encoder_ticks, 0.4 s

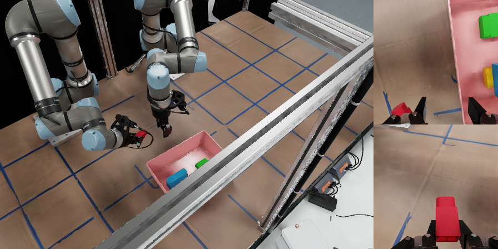R joints 74 -84 121 -101 -54 -132, 412 -186 125, -21 67 -72, 96 29 0, 31. L joints -123 -119 -72 -79 90 -110, 507 -114 207, 0 1 -100, 97 -23 0, 57. Camera 1143 -543 1172, -48 42 -77, 65 76 1
2894,1097,3428,904,1433,548,31,644,691,1232,1149,3077,801,57

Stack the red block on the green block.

2905,1031,3522,538,1536,1055,9,622,702,1227,1144,3078,792,57
